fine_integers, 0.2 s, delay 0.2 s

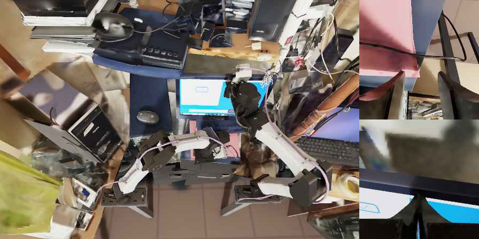R 399 -168 359, 99 9 -5, 9 -100 0, 0. L 176 -39 20, -1 2 -100, -100 -6 1, 42. Camera -169 40 1002, 51 0 -86, -2 -100 -1
39874,-16819,35864,-22278,-1005,-21245,0,17583,-3904,1958,-22832,21436,282,4249

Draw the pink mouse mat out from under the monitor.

40851,-17176,35768,-22193,-1027,-21484,0,17623,-4011,836,-22832,21430,181,4236
